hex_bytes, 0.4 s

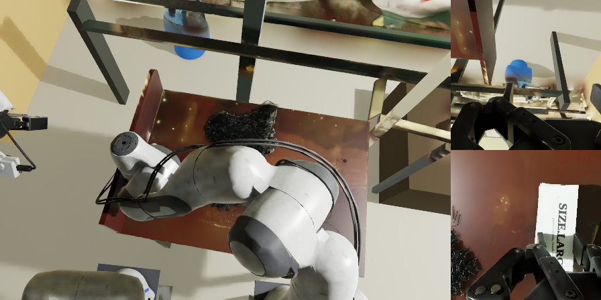R -227 1087 270, 0 99 -10, -100 0 0, 36. L -460 738 361, 6 88 48, -99 1 10, 88. Camera 1163, 1 93 36, 100 -2 0

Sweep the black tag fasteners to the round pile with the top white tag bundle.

8187E56CE800800800FEC800800800800800800000
